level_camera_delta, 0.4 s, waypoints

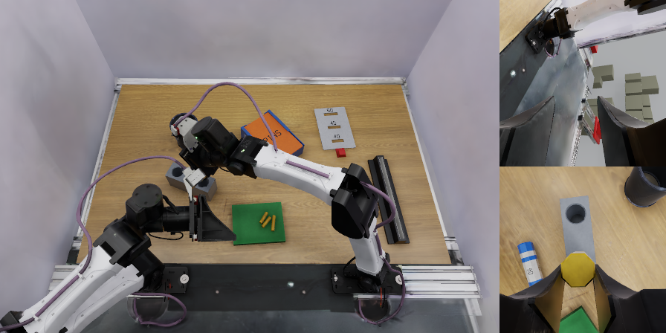R -156 797 452, -68 63 37, 49 1 87, 30. L -53 725 232, 98 16 9, 18 -93 -32, 45. Camera 979, -1 87 49, 100 1 0

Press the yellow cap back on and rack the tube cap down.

R505511497497501498470 L500500500500500500501
